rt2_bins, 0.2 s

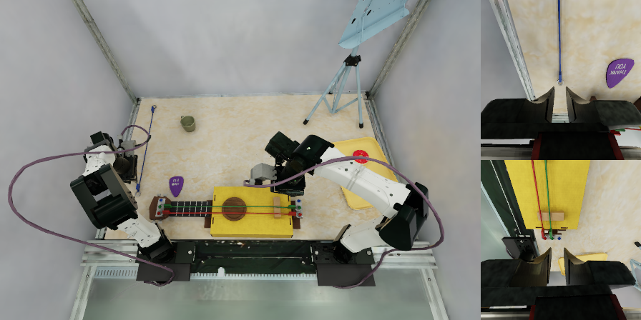R 165 -127 182, 0 20 -98, 100 -2 0, 25. L 260 466 68, 25 1 -97, 4 -100 0, 24. Camera -162 0 960, 50 4 -87, 1 -100 -4

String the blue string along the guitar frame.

0 128 128 128 128 128 128 181 129 128 122 128 128 128 187
